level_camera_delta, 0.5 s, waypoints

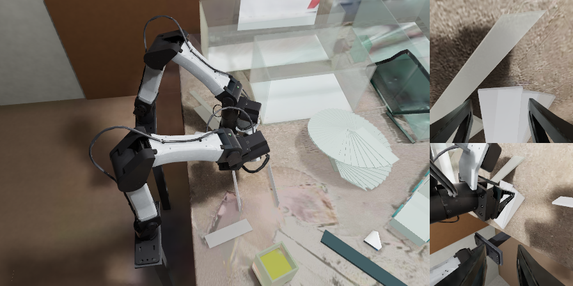R 34 929 642, -8 71 70, 6 70 -71, 34. L 49 1061 774, -1 100 0, -18 -1 -98, 60. Camera 1082, 0 81 58, 100 0 0

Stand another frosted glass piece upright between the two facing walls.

R500500500500500500499 L501502500500500500499
